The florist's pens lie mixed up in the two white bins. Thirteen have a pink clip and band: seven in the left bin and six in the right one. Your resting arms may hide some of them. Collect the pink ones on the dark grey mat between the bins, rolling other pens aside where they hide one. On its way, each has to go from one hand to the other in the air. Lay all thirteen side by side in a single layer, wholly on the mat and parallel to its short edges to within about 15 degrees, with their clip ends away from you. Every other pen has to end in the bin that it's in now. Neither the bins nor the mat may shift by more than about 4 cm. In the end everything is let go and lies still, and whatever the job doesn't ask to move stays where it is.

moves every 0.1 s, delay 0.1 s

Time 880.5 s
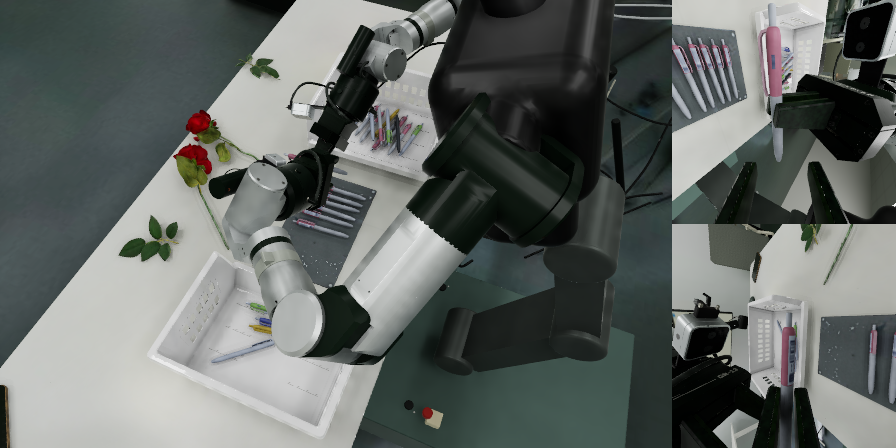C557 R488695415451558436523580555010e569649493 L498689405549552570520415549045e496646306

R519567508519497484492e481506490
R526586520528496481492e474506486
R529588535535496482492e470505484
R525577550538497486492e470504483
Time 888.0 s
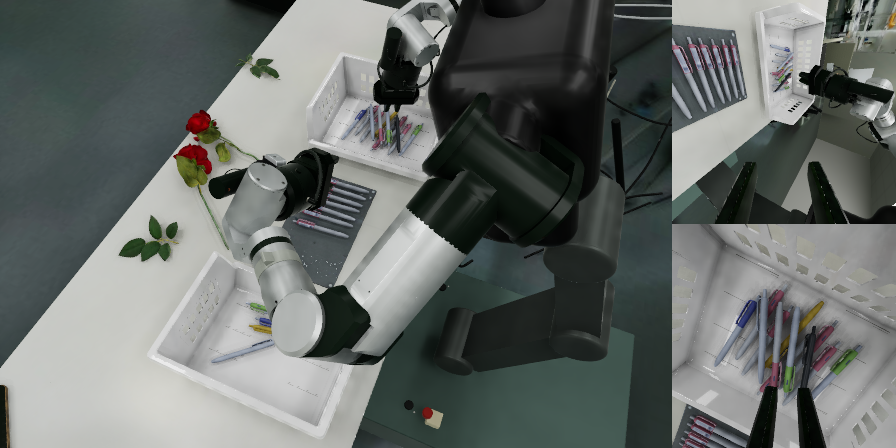C557 R536730493494598517600505505016e591635502 L498689405549552570520415549045e496646306

R483531510515503496500e462528486
R485517506510501498500e474516490
R493506501504500499500e489506496
R498501501
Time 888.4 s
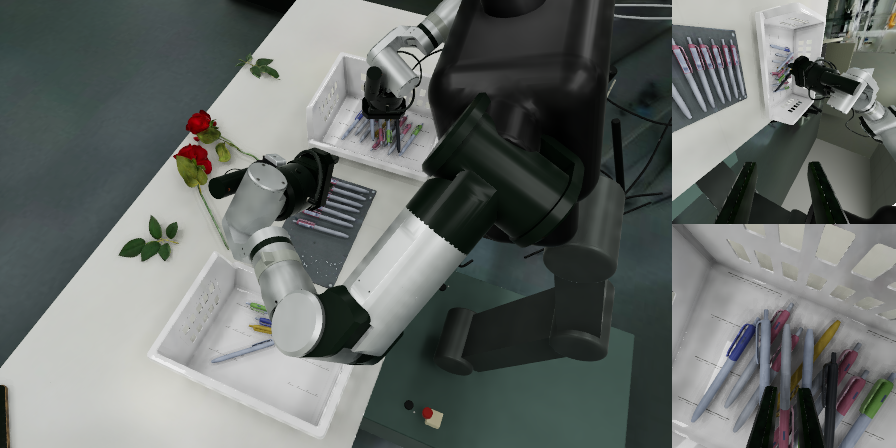C557 R531741497500594534600500500016e579645497 L498689405549552570520415549045e496646306

hold
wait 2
R500500501500500500507
R500500501500500500507
hold
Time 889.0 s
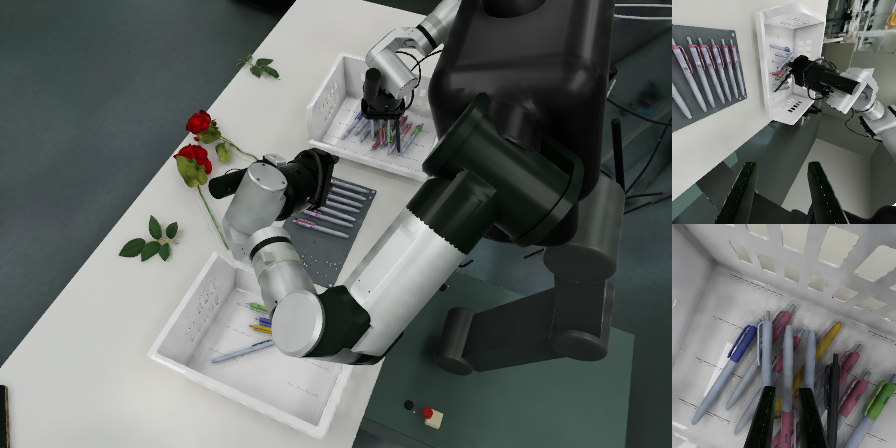C557 R531741497501594534600500500020e579645497 L498689405549552570520415549045e496646306

hold
hold
hold
R500500500500500500489
R500500500500500500489
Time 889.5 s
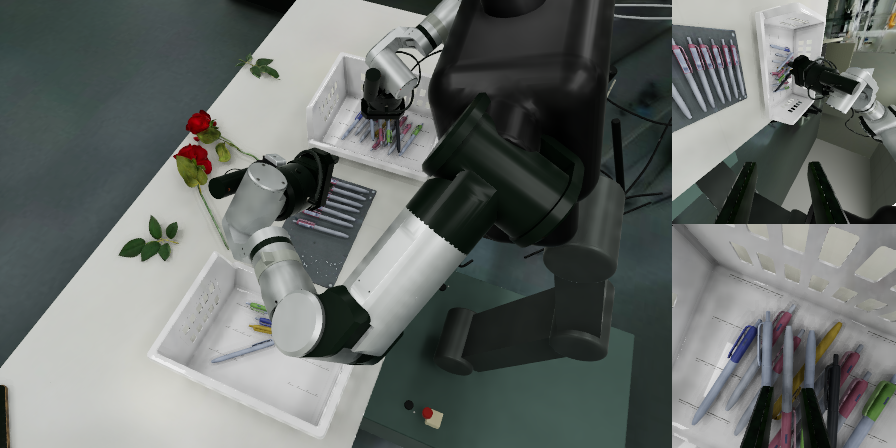C557 R531741497500594534600500500020e579645497 L498689405549552570520415549045e496646306

R500500500500500500494
hold
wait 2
R500505500
R500509500
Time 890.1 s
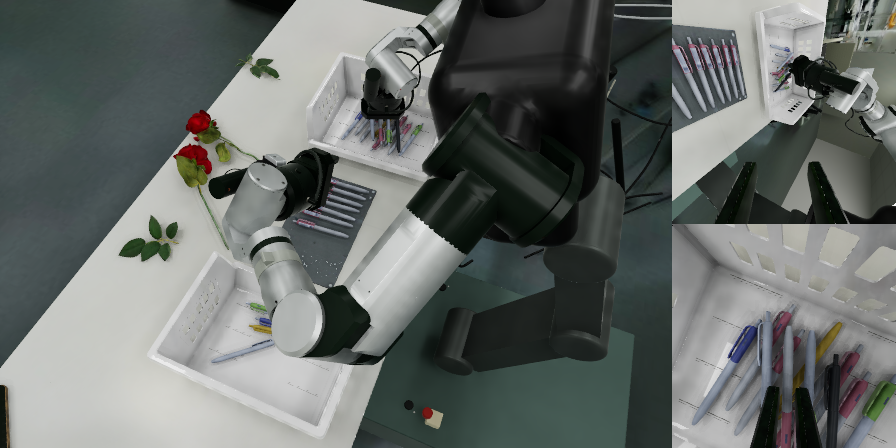C557 R531742498500594534600500500012e578646497 L498689405549552570520415549045e496646306

R500510498
R500509499
R500508499
R500504499
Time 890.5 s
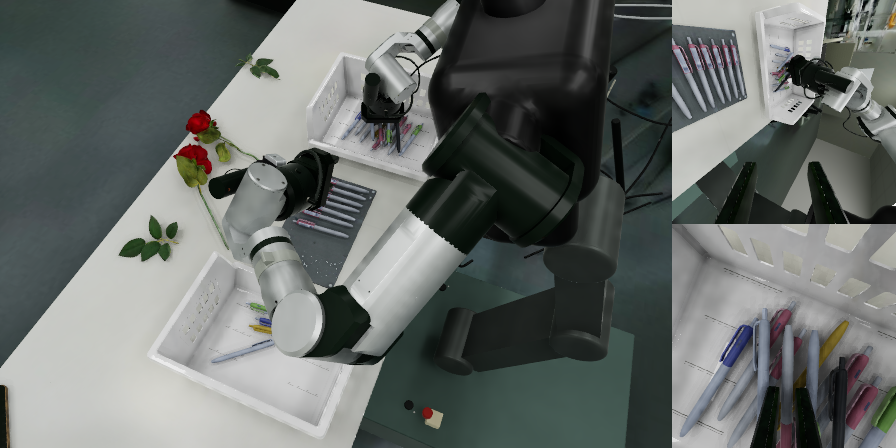C557 R531745498501594534600500499012e578647495 L498689405549552570520415549045e496646306

R499501499500500500489
R499500499500500501489
R500501499500500500491
R500501499500500500492
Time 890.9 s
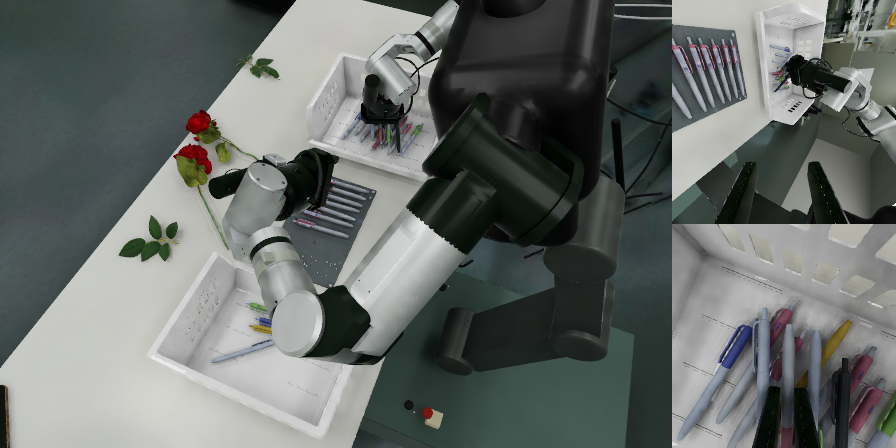C557 R530746498500594535600500499010e578648495 L498689405549552570520415549045e496646306

R500500499500500500492
R500494499
R500488499
R500485501
R501485501
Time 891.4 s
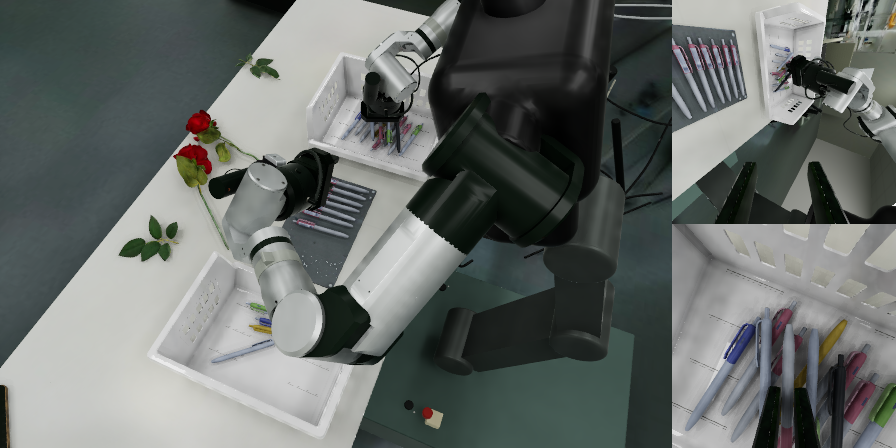C557 R530743497500594534600500500010e578647496 L498689405549552570520415549045e496646306

R501489501
R500495501
hold
hold
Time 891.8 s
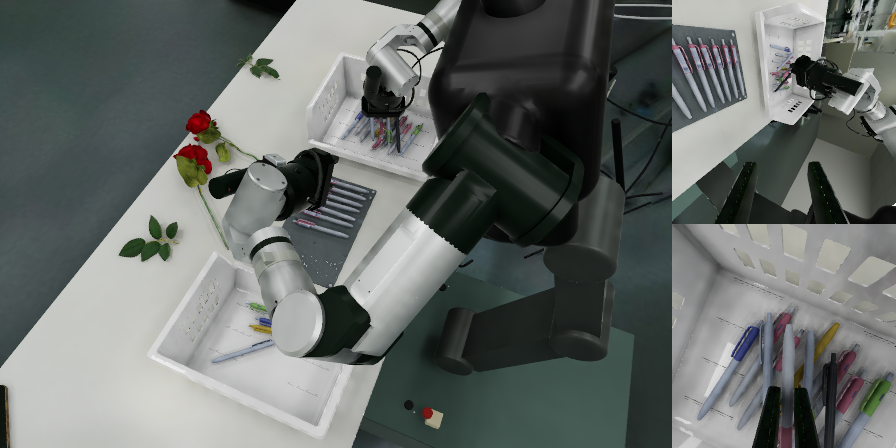C557 R531739497500594535600500500010e579644498 L498689405549552570520415549045e496646306

hold
L499502501499499501500e501501500
L497508504498496503500e503503500
L495513509498493506500e505506500
L493515513498490508500e507508501
L492513515499489508500e509510501
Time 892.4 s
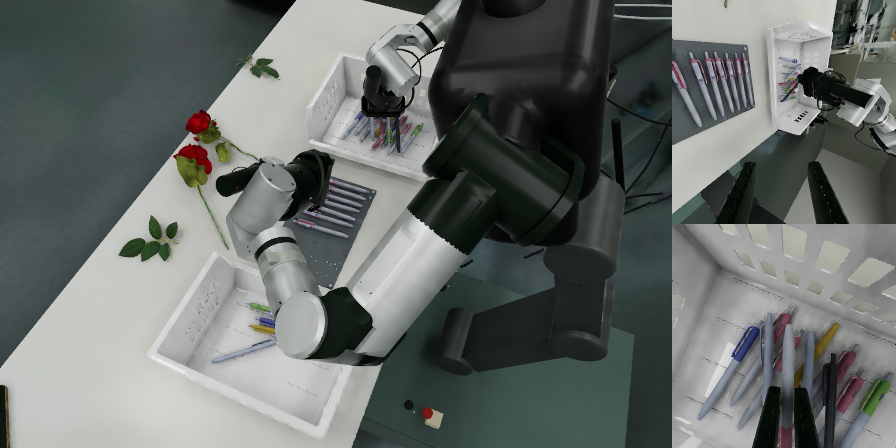C557 R531739497500594535600500499010e579644498 L495693407539558572522418554045e498647306

L491508517501489508500e510511501
L491502518504488508500e510510501
L492497517505490508500e510509500
L495497512504493506500e508507501
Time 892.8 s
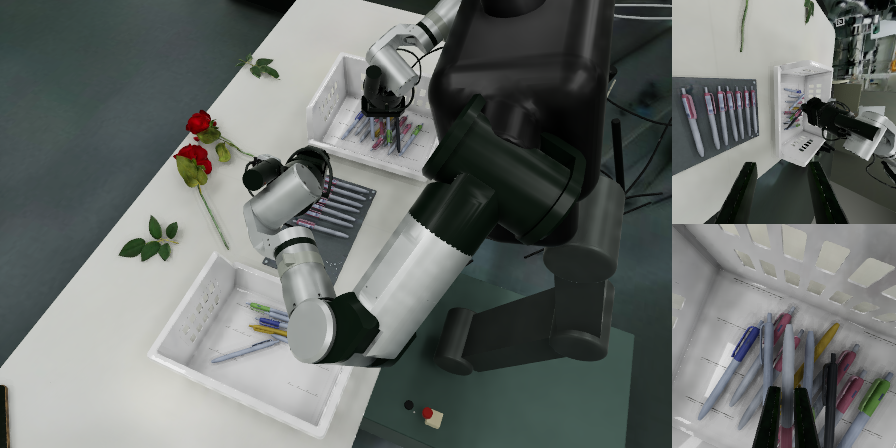C557 R531739497500594535600500499010e579644498 L490696414518560578523420556045e501651306

L497496509504495503500e505504500
L500498504e502502500
L502499501
hold
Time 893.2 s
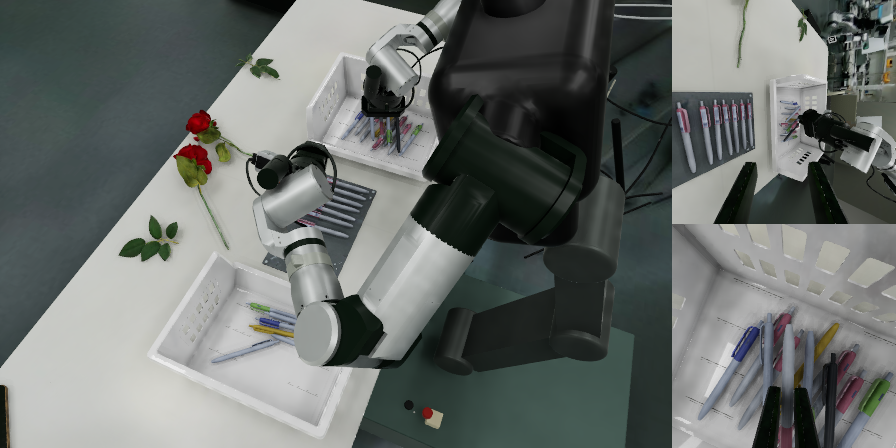C557 R531739497500594535600500499010e579644498 L489695417511558581523419554045e503652306

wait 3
R498500499499502501492e499500500
R493500494497508502492e496503498
R484500487494517503492e491507494
R475499478490525505492e485511491
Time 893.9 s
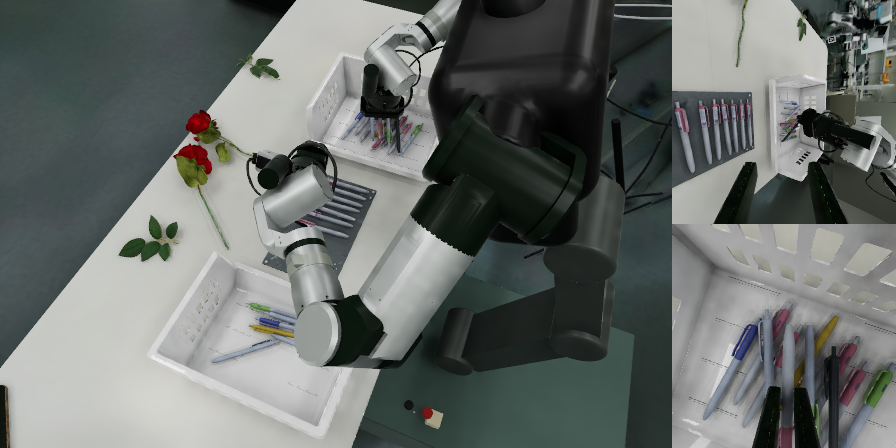C557 R529739495502595531599501490010e578645497 L489695417511557581523419554045e503652306

R469497470487530505492e482513488
R465494461484535504492e478515485
R459490451481539503492e475515482
R456484443477540500492e472514480
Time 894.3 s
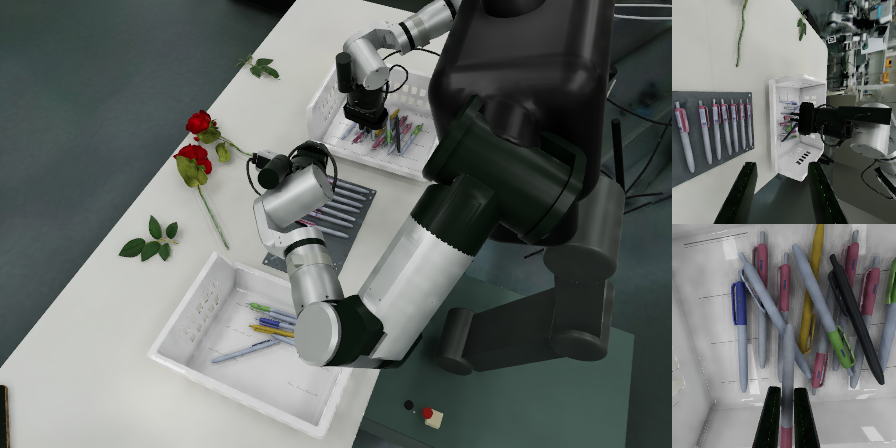C557 R517738481507599508582499443010e570650492 L489695417511557581523419554045e503652306

R455477436474540497492e471513478
R455469431472539494492e472511477
R456461429469536492492e472509476
R459454431468531489492e474507476
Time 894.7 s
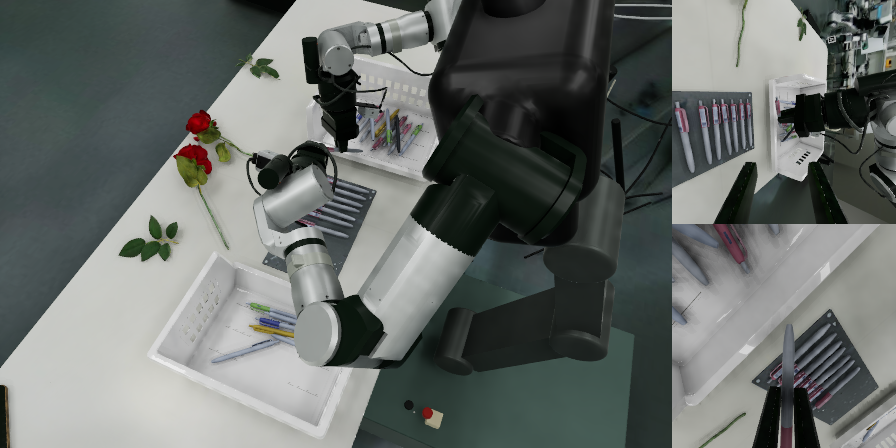C557 R500727454506593464535464413010e559655483 L489695417511557581523419554045e503652306

R463449437469526487492e475505476
R468448443471521487492e478503478
R474450453473516488492e481502480
R481457464477511489492e485501483
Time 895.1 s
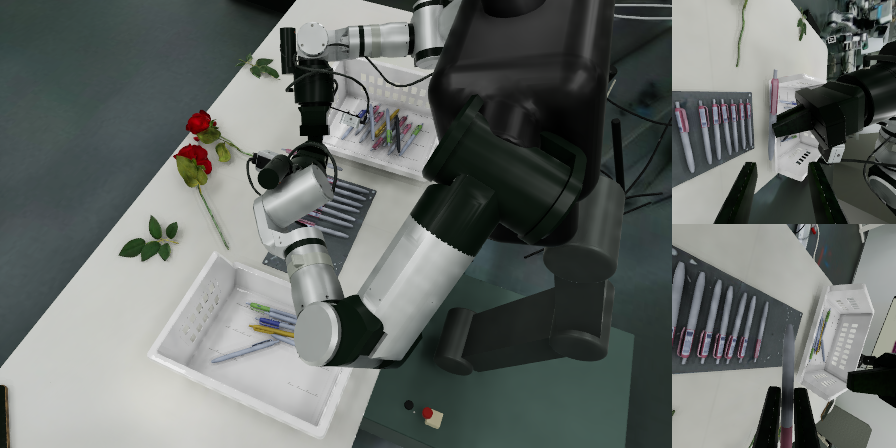C557 R486706428502567426493426433010e550657474 L489695417511557581523419554045e503652306

R486467474483507492492e489500487
R491481485491504495492e493500492
R496493494497502498492e497500497
R499498498
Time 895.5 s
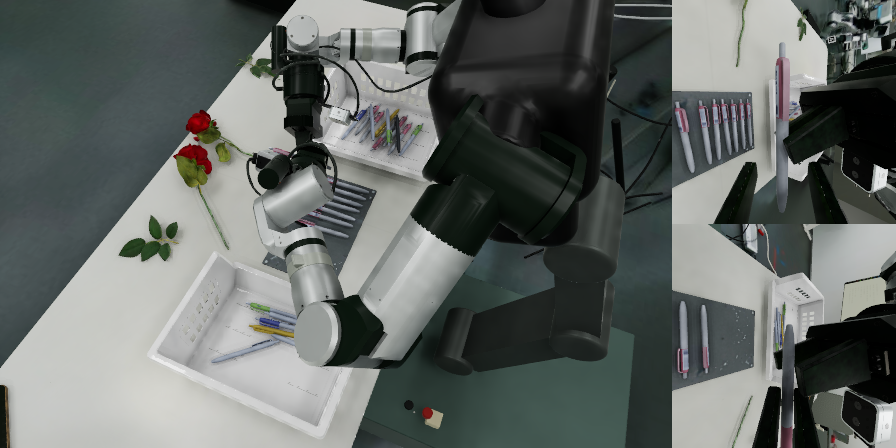C557 R482694419500550414479416451010e546658470 L489695417511557581523419554045e503652306

hold
hold
hold
L500500501500500500468
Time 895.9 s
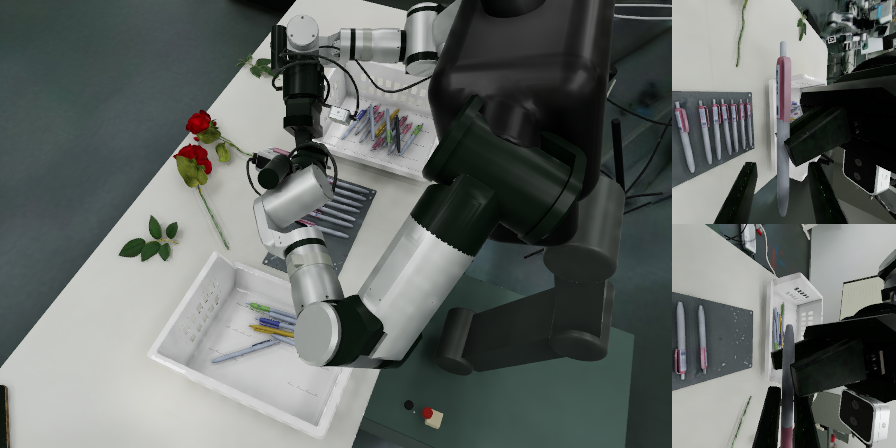C557 R482694419500550413479415451010e546658469 L489695417511557581523419554045e503652306

L500500501500500500468
L500500500500500500468
L499500500499500500484
L500499500500500500490
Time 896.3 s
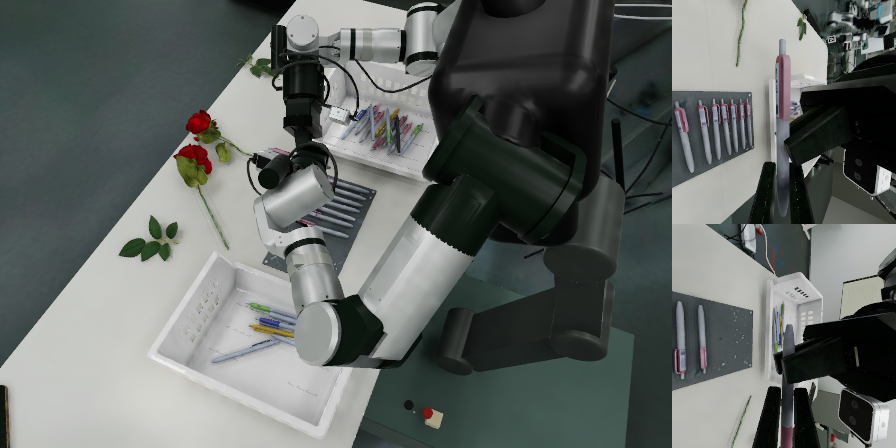C557 R481694419500550413479415451010e546658469 L489695417511557581522419554010e503652306

L500500500500501500491
L500500500500500500491
R500500500500499500514
R500500500500499500509
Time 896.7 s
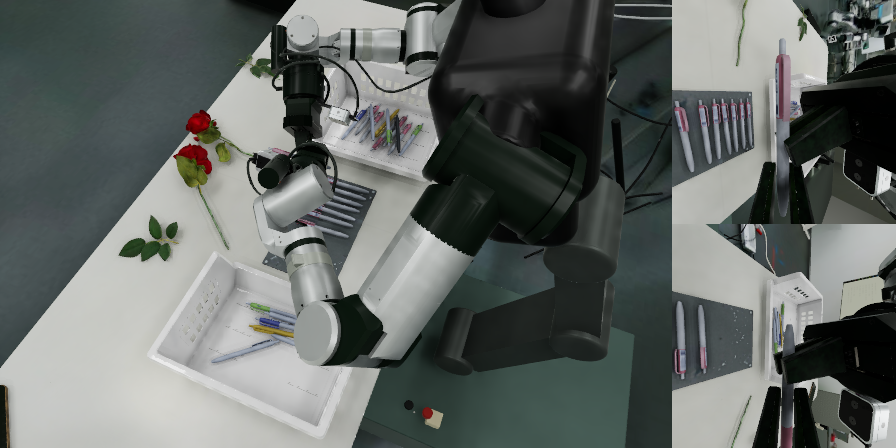C557 R482694419500550413479415451011e546658469 L489695417511558581523419554010e503652306

R501499502500500500505
R501498503
R501497504
R501497503e501496509
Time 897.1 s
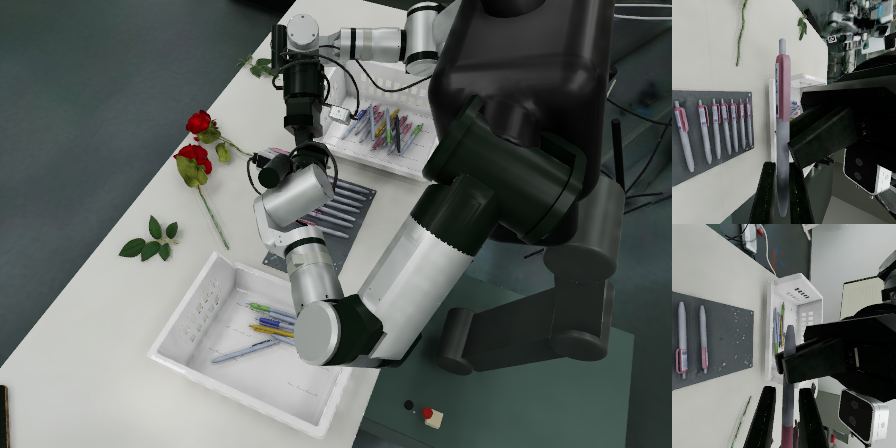C557 R482694419500550413479415451018e546658470 L489695417511558581523419554010e503652306

R501497503e501495509
R501499504
R500497503
R500497503
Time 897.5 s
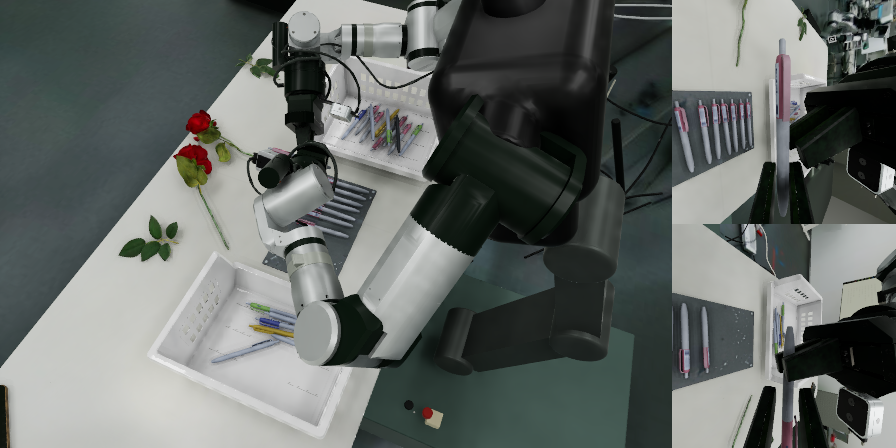C557 R482693420500550413479415451018e547657472 L489695417511558581523419554010e503652306

R501497503
R501497503
R501498503
R500498503
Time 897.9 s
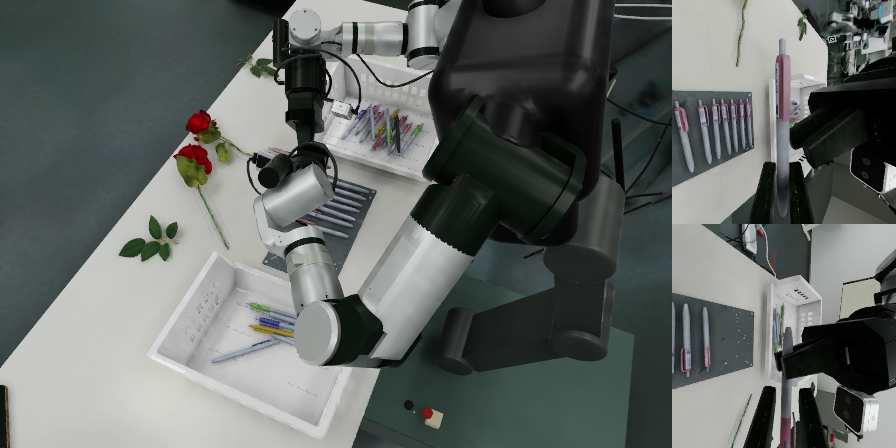C557 R483692421500550413479415451018e547656473 L489695417511558581523419554010e503652306

R500497503e500496507
R500497503e500495508
R500499503
hold
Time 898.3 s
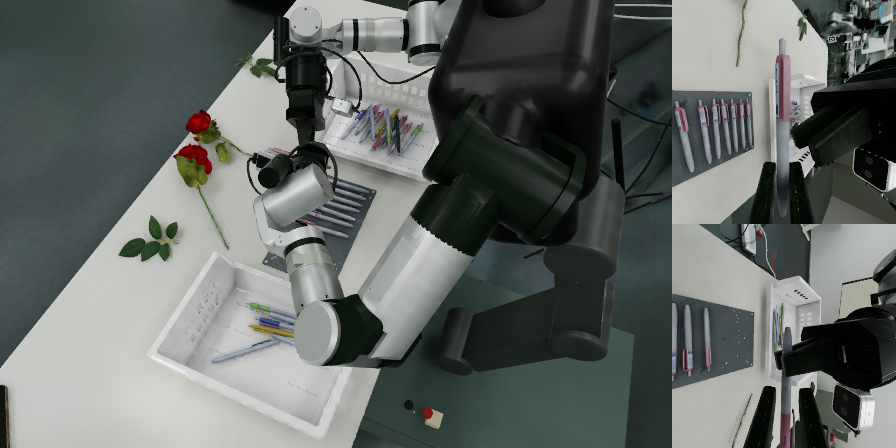C557 R483691422500550413479415451018e547655475 L489695417511558581523419554010e503652306

hold
hold
R501504502502499501500e500499501
R505517508509496504500e502498505
R510535518518491509500e504496510
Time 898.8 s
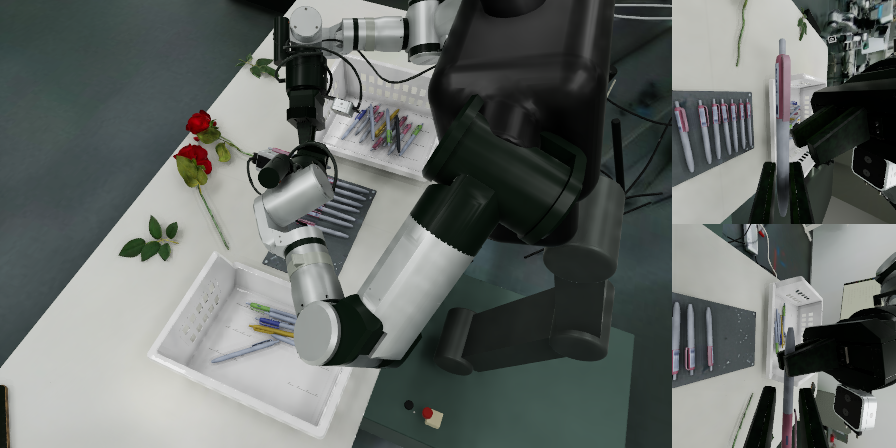C557 R484693423501553415481417448018e548655476 L489695417511558581523419554010e503652306

R517549530525485512500e507494514
R523557543531479514500e509492517
R528560556535473515500e511490520
R534558566536467514500e514488522
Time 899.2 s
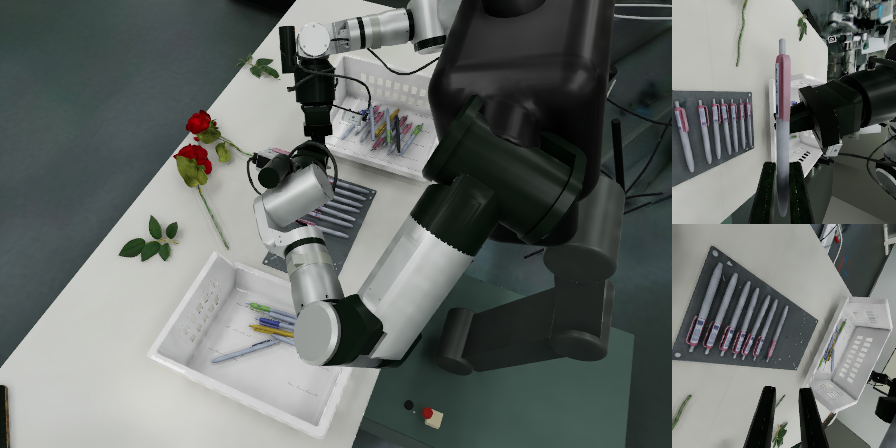C557 R490714438506582443514443419018e550652482 L489695417511558581523419554010e503652306

R538552574535461511500e515487522
R540543577533457508500e516486522
R540534575530455505500e517484522
R540525569526454501500e518484520
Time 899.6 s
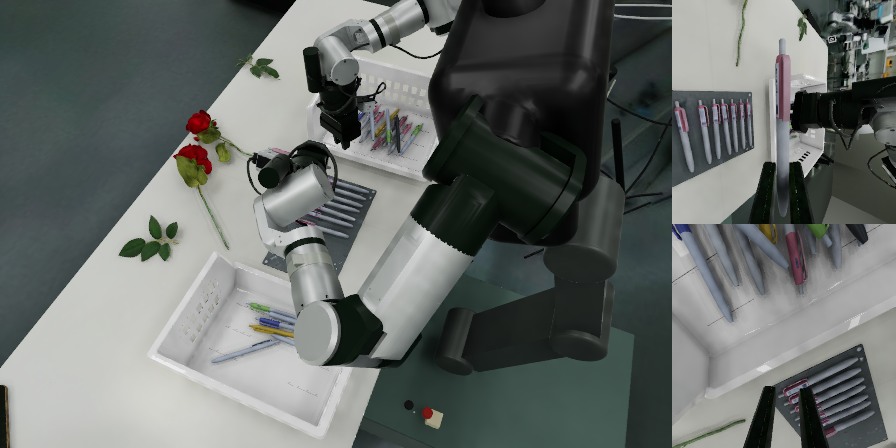C557 R505734468507600495570492429018e557647491 L489695417511558581523419554010e503652306

R539517561521457498500e517484518
R537511550517462496500e516485516
R533507540513468494500e514487512
R525504527509476495500e510490509
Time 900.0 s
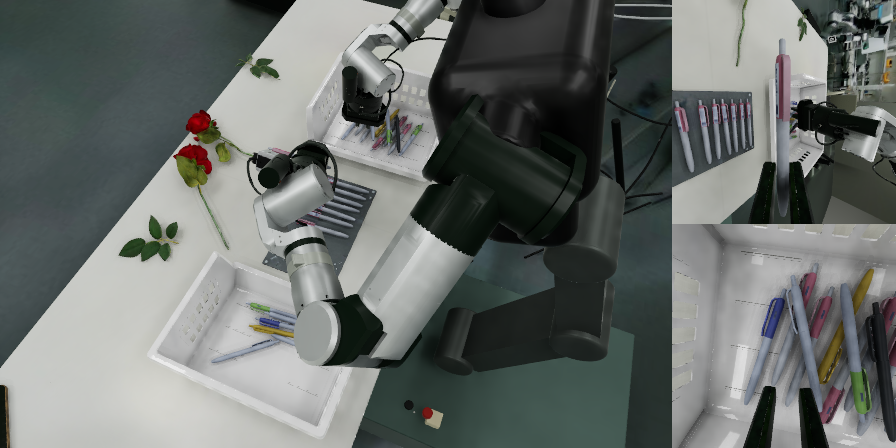C557 R520741492502596528598503482018e563641497 L489695417511558581523419554010e503652306

R515502515505487497500e506494505
R507501505502495498500e502498502
hold
hold
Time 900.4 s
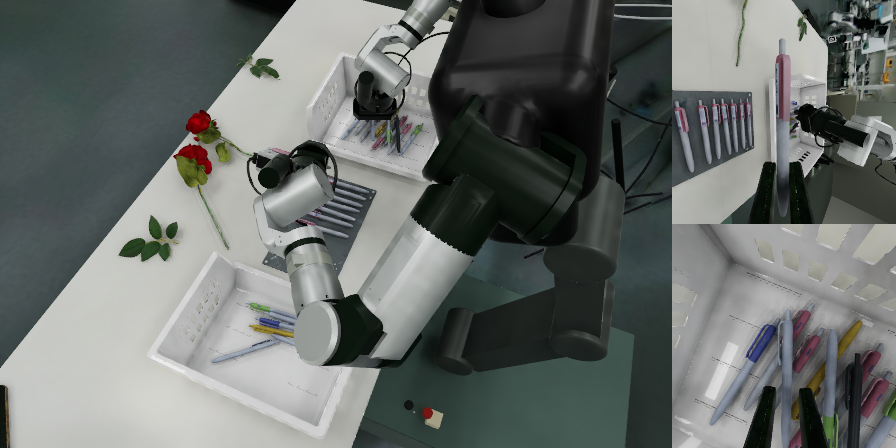C557 R525742497501594534600500499018e565638500 L489695417511558581523419554010e503652307

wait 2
L503506501498501499491e498501503
L511522502492502498491e496504511
L523543503485504496491e494508521
L533558501478505496491e493510530
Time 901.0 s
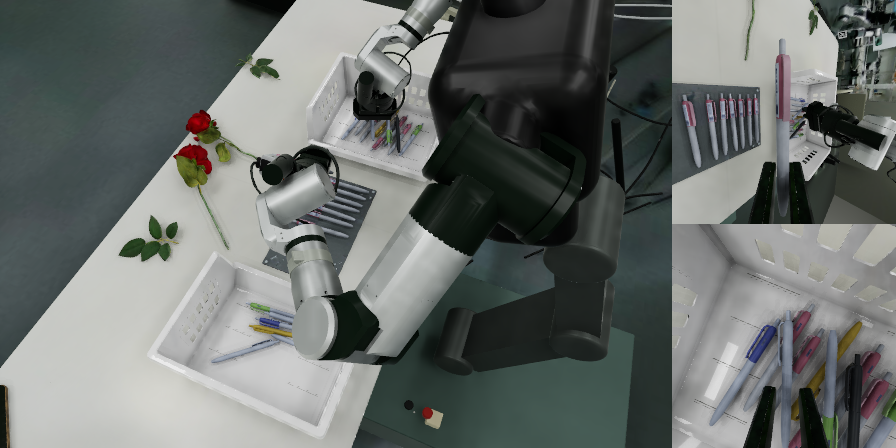C557 R525741497500594534600500500018e565638500 L492702417514564575522424561010e502653310

L535568495473505499491e491510537
L530569488470506505491e491508541
L519565481469506511491e492505544
L505554479472504516491e493503544
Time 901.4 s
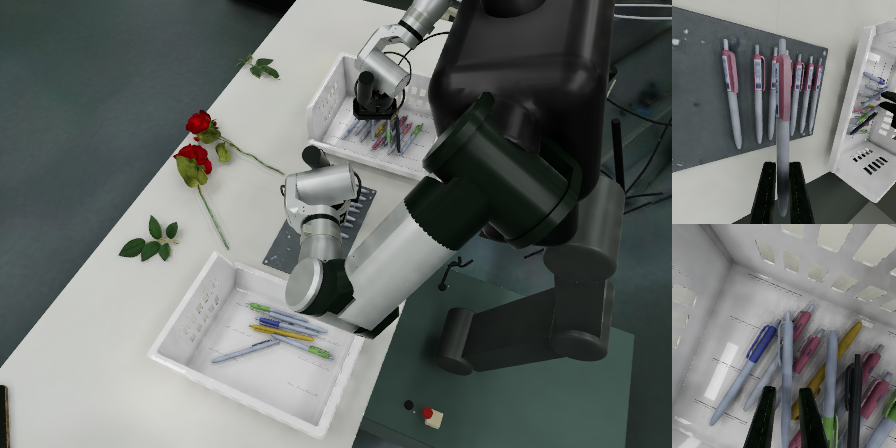C557 R525741497500594534600500500018e565638500 L504730412514590542527456585010e499657324

L491541480476503520491e495500540
L482527484482504522491e496498535
L480515490488503519491e497497527
L486507495493502512491e499498517
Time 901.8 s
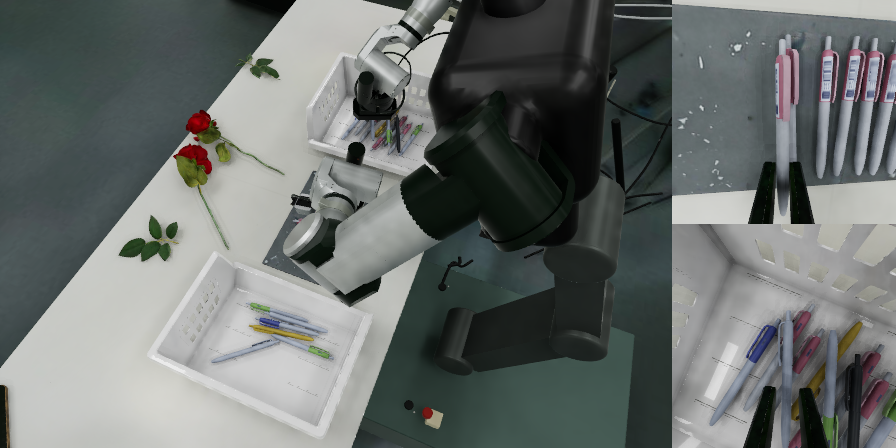C557 R525741497500594534600500500018e565638499 L499746404488599512536493593010e497657339

L494501500497501505491e500499507
hold
hold
hold
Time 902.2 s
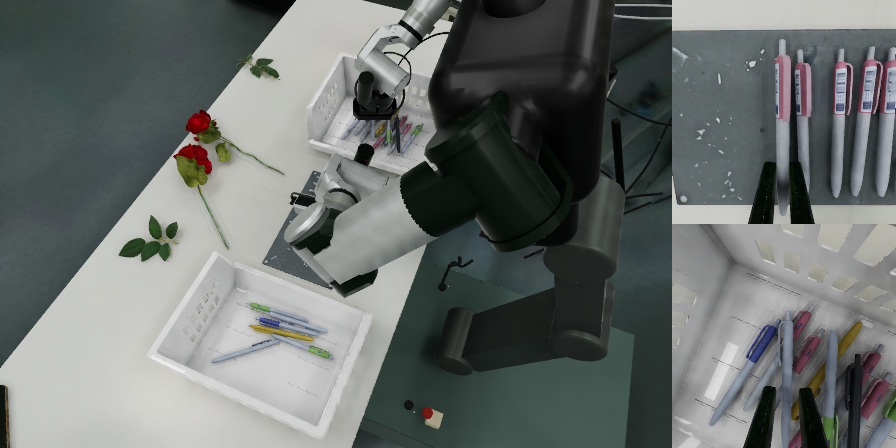C557 R525741497500594534600500500018e565638499 L497747403481598507538500593010e497657343

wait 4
L500506499
L499512499
L501510498
R500505500 L503504500
R500509500 L503501502
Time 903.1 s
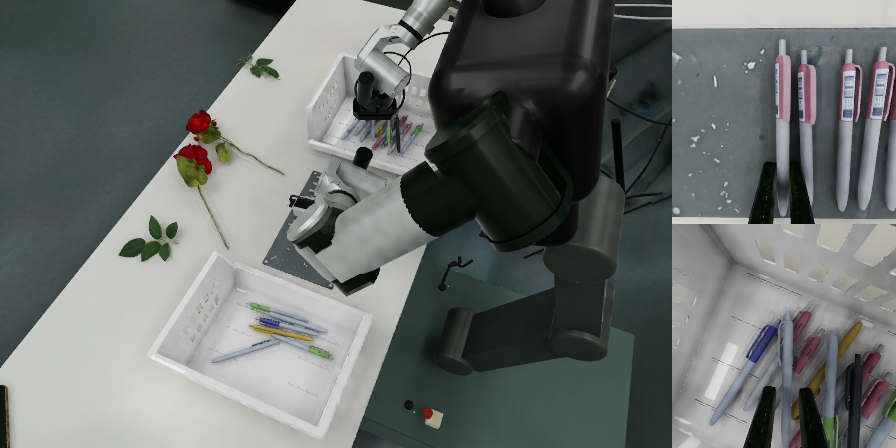C557 R525742497500594534600500500018e565639499 L496750403480598507537501593010e498658344

R500511500 L503501502
R501511500 L502501502
R502507500 L502500501
R502503501500500500482 L501500500500501500514
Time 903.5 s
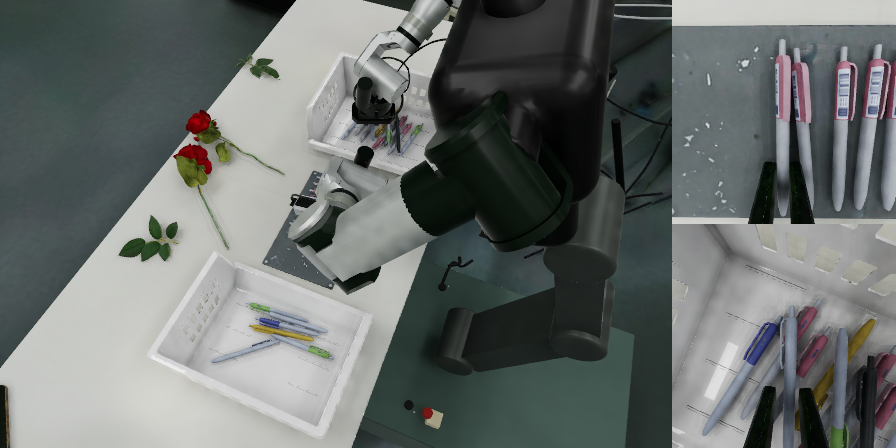C557 R525745497500594534600500500018e564641498 L497750404480598507537501593010e499658344

R501501501500500500482 L501500500500501500506
R501501501500500500491
R501501501500500500492
R501501501500501500492
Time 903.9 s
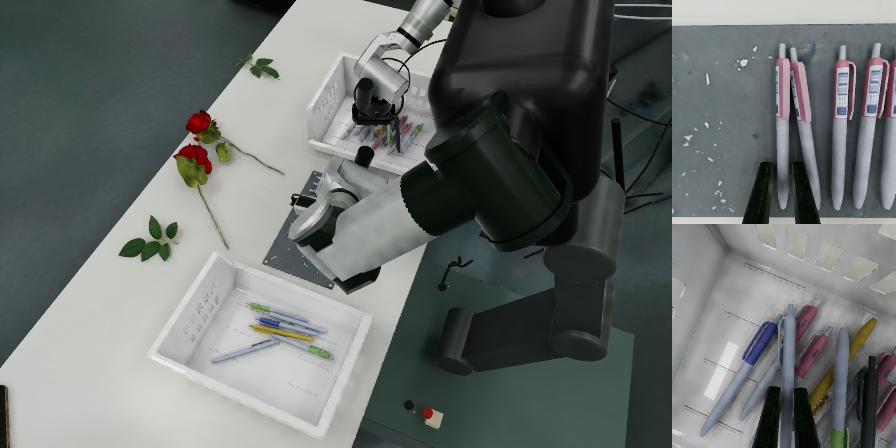C557 R525746497500594534600500501010e564641498 L497750404480598507538501593016e499658344

R501501501
hold
R501494501 L500497500
R501488501 L500493500
R500485501 L499491499
R498484500 L499491500
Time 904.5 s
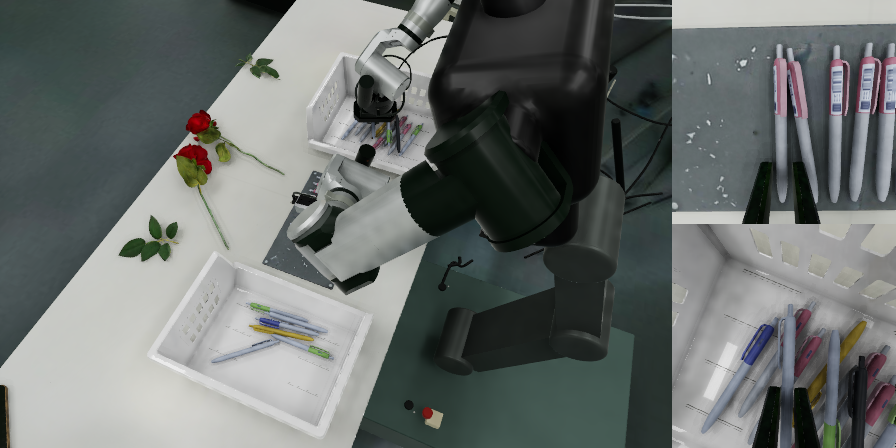C557 R526743497501594534600499500010e565639499 L497748404480598508539500592016e498658344

R498487500 L499493500
R498493500 L499495500500499500530
R498497500 L499497499500499500530
R498498499 L499497499500499500517
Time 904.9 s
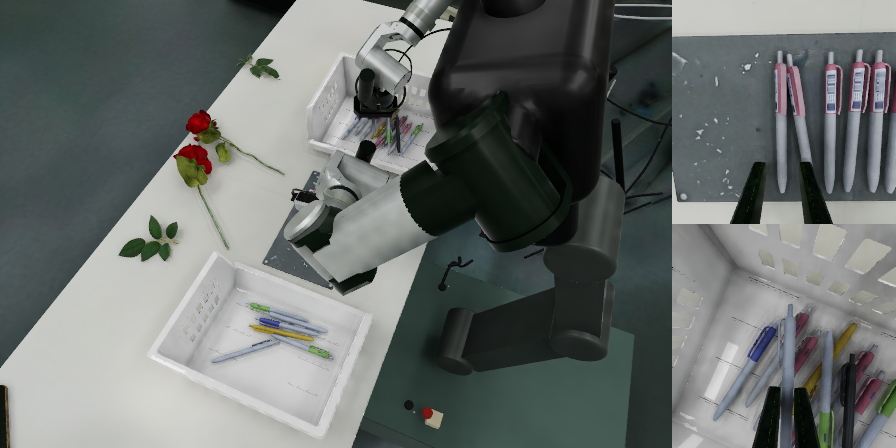C557 R525740497500594534600500500010e566637500 L497746404480598508539500592035e497657343

R498498500 L499497499
R498499500 L499498500
R498499500
hold
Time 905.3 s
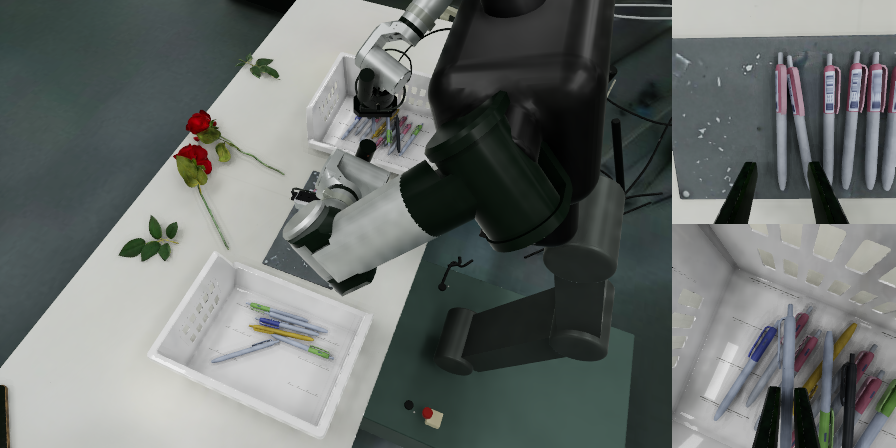C557 R525739497500594534600500500010e566637500 L497745404480598508538500592045e497657343

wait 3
R495501501500501503492e500501499
R482505503502504510492e499506496
R468509506504508517492e498513492
R461511503503509521492e498517489
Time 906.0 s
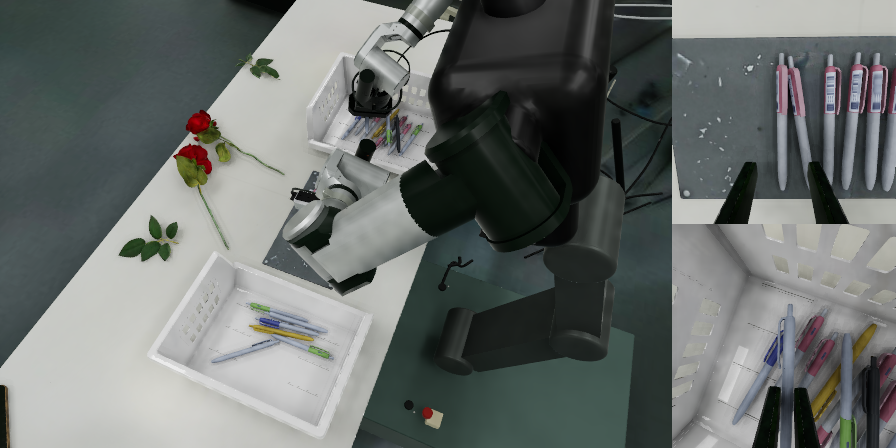C557 R521740498494593536600507497010e565638500 L497745404480598508538500593045e497657343

R462510501501508522492e499517489
R470508498500506518492e499514490
R483506498500504511492e499509493
R494503498499501504492e500504497
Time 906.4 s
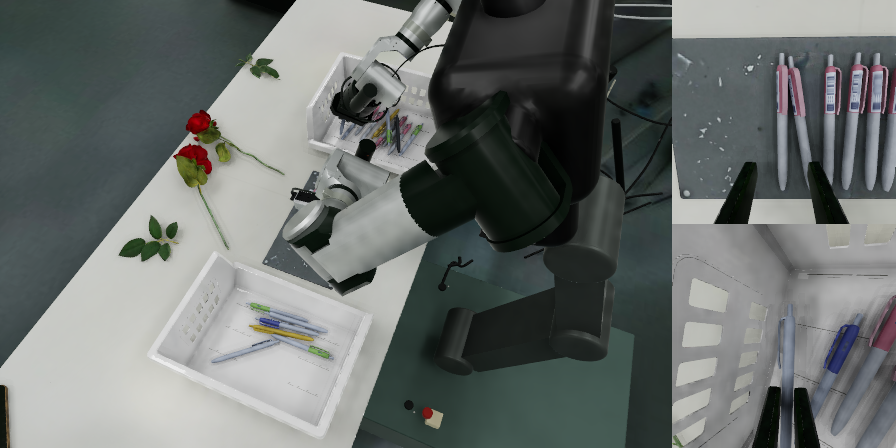C557 R505743499471587540591538485010e565644496 L497745404480598508538500593045e497657343

R501502500
R502501501
hold
hold
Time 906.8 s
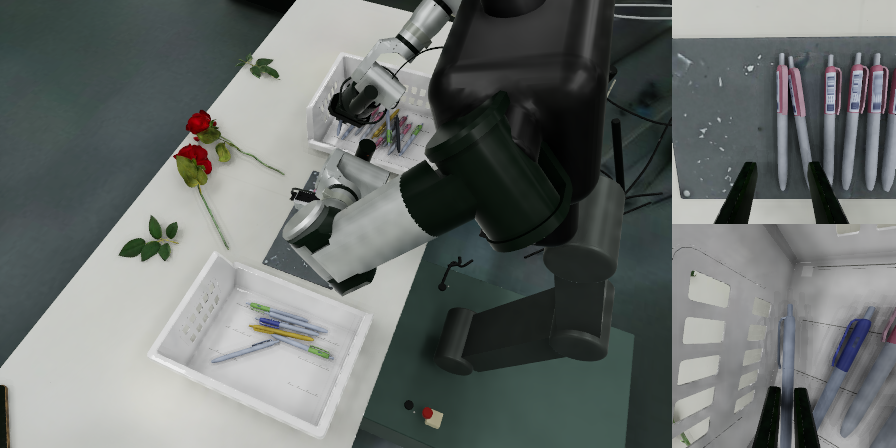C557 R503743499468586540590541484010e564645495 L497745404480598508538500593045e497657343

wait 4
R500503500
R500506500
R500507499
R500506499
R501505499
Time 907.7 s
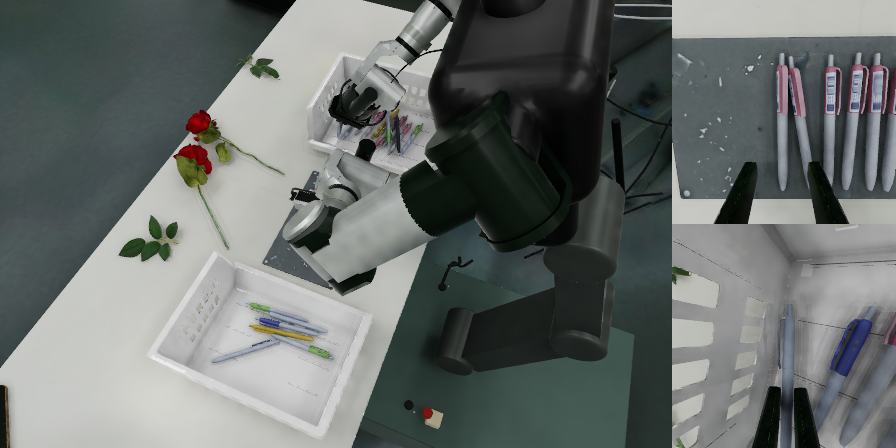C557 R503745499468586540590541484010e564646494 L497745404480598508538500593045e497657343

R501505498
R500503498500500500514
hold
hold
